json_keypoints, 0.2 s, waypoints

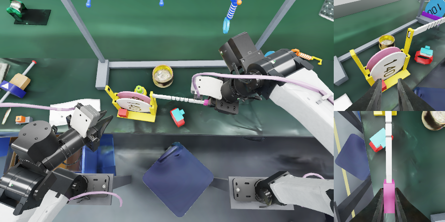R 255 -119 171, 4 33 -94, 99 -13 0, 12. L 202 191 188, 71 -56 -43, -62 -78 -1, 20. Camera 55 3 715, 30 2 -95, 2 -100 -2
{"right": {"points": [250.0, -158.7, 284.3, 239.4, -116.6, 171.4, 270.9, -120.7, 171.3]}, "left": {"points": [116.8, 257.6, 239.0, 189.6, 174.9, 187.5, 214.5, 206.2, 187.8]}}

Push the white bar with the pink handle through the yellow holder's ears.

{"right": {"points": [251.6, -144.7, 284.1, 246.6, -102.8, 171.3, 266.4, -105.4, 171.3]}, "left": {"points": [116.9, 257.6, 239.1, 189.7, 175.0, 187.4, 214.4, 206.2, 187.7]}}
